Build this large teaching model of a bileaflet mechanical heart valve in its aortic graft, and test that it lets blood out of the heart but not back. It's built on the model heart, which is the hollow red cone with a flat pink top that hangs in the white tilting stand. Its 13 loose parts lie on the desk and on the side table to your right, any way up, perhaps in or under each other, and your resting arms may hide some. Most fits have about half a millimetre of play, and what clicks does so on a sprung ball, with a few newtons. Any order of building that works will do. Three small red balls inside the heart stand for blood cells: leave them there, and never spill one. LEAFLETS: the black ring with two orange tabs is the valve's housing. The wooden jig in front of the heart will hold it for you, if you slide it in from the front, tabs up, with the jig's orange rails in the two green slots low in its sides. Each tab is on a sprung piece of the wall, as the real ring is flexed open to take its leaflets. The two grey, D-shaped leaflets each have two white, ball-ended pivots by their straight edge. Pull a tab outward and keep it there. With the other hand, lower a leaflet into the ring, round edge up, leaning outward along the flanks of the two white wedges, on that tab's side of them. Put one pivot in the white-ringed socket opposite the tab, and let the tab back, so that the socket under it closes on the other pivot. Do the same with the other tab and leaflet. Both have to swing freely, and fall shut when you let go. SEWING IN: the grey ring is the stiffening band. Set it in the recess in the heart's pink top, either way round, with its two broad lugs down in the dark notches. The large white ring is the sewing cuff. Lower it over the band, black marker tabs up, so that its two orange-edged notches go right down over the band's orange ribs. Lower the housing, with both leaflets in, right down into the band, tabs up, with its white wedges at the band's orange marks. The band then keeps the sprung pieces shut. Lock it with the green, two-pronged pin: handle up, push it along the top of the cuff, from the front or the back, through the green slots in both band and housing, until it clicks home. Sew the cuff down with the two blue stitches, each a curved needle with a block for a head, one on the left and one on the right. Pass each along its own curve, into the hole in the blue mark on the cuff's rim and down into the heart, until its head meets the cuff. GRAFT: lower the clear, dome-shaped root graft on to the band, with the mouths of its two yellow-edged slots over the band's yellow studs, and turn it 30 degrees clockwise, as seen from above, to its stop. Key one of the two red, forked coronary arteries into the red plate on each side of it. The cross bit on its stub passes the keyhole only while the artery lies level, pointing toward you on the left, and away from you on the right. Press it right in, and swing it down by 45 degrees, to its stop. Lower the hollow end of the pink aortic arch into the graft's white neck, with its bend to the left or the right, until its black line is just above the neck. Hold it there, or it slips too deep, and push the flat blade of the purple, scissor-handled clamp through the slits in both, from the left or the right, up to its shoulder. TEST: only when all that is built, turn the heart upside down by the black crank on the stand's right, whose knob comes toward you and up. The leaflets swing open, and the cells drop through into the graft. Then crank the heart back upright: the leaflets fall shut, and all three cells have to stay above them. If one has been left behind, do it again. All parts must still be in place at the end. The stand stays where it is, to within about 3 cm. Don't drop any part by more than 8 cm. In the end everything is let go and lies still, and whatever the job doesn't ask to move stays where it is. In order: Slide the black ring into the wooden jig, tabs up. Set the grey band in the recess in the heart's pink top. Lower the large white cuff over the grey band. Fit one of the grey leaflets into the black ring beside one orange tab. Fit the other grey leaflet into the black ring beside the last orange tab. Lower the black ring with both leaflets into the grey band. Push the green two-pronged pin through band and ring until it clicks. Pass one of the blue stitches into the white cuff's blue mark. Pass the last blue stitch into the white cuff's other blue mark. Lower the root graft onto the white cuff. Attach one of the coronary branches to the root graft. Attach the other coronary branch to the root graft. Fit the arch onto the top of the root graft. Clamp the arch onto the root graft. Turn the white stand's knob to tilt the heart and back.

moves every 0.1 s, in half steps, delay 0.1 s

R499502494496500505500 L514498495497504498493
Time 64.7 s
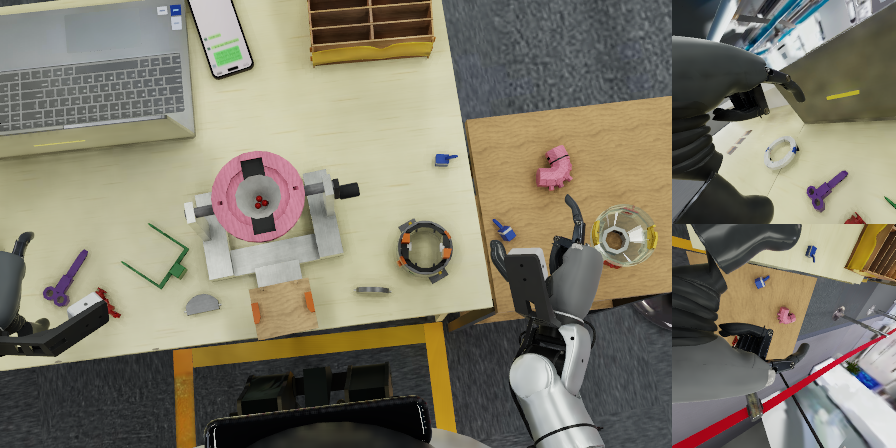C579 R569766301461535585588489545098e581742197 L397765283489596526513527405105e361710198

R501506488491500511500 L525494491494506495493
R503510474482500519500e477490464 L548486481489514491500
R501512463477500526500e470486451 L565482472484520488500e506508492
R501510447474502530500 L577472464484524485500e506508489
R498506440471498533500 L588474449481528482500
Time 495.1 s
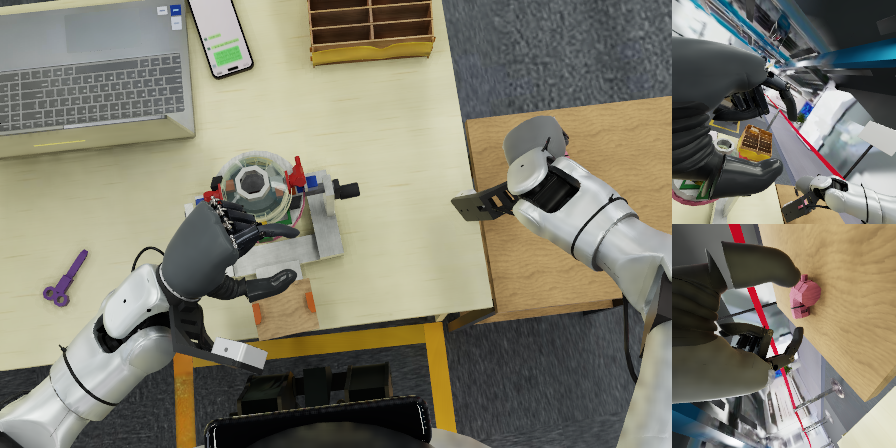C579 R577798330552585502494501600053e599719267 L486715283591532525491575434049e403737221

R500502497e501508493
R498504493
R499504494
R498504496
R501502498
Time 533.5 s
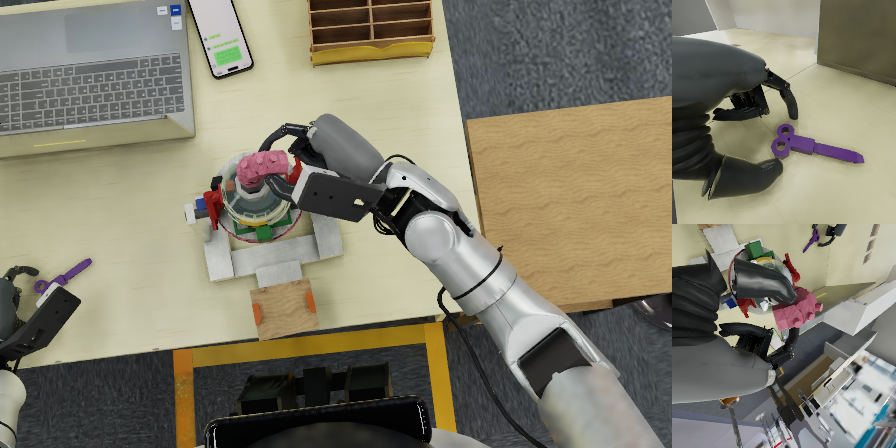C579 R480730312404528491489495599025e568741250 L385807284534588534555511417051e396737208

hold
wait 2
L500502500500502500460
L500502500500502500460
L499500502500500500468
L498502499500500500475
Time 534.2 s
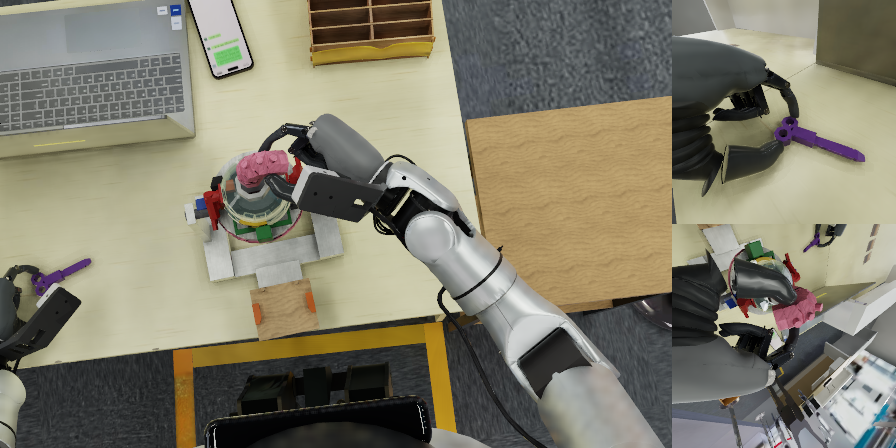C579 R480730312404528491489495599025e568741250 L386807284535587534554511417023e395737208

L498504496500500500484
L499508494
L499508494
L499506494
L501506493
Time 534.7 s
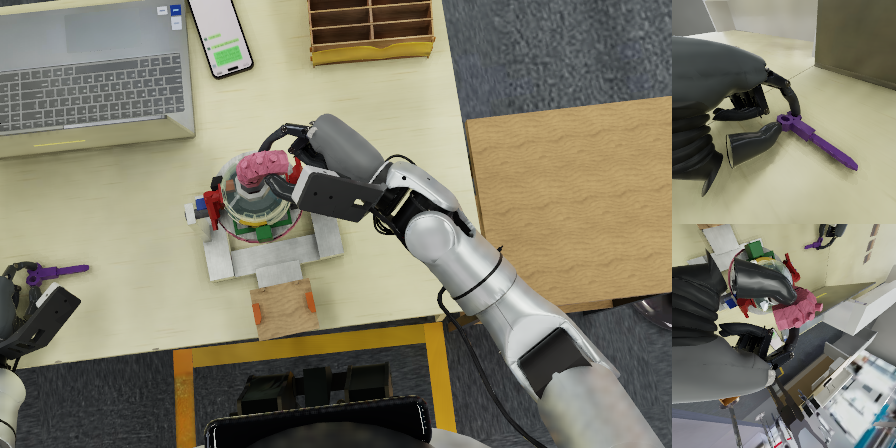C579 R480730312404528491489495599025e568741250 L385807285534587535554513417005e396737209

L501506493
L501506493
L501508493
L501508493
L501506493
L501506493
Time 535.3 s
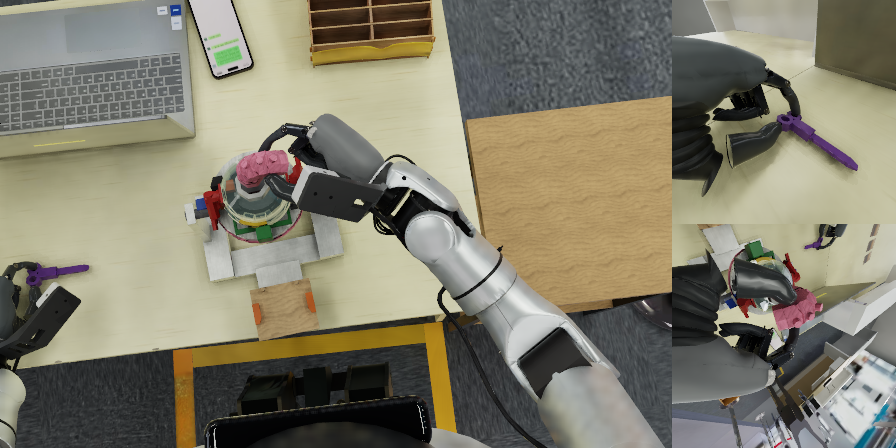C579 R480730312404528491489495599025e568741250 L385807285534587535554513417005e396737209

L501506493
L501506493
L501508493
L501508493
L501506493
L501506493
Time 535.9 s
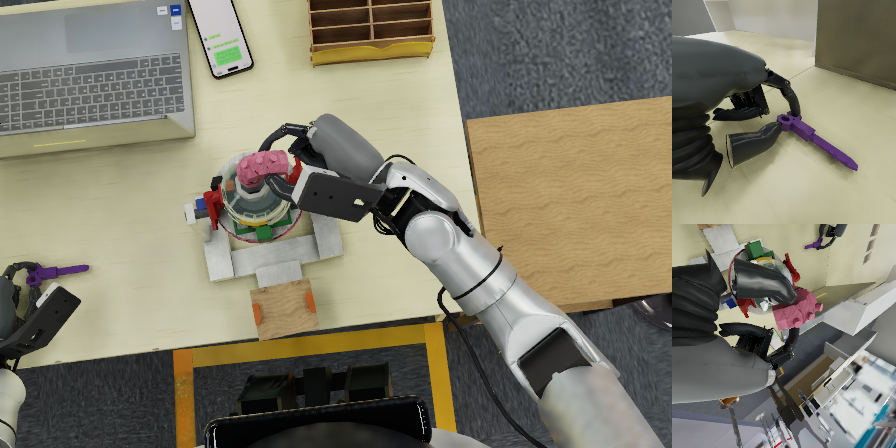C579 R480730312404528491489495599025e568741250 L385807284534587535554513417005e396737209

L501506493
L501508493
L501508493
L501506493
L501506493496498499521
